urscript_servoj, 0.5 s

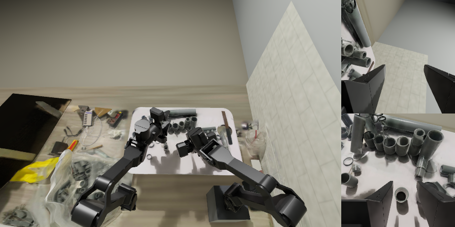R joints 40 67 35 -16 13 14, 264 -62 91, 65 24 -72, 35 -94 0, 32. L joints -22 68 28 28 14 -98, 335 49 192, 79 -58 -20, 27 4 96, 53. Camera -114 30 914, 54 1 -84, 0 -100 -2
servoj([0.6962, 1.1623, 0.6030, -0.2821, 0.2260, 0.2528]) # right
rq_move(159) # right
servoj([-0.3896, 1.1873, 0.4956, 0.4863, 0.2382, -1.7139]) # left
rq_move(97) # left

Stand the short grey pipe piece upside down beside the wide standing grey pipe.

halt
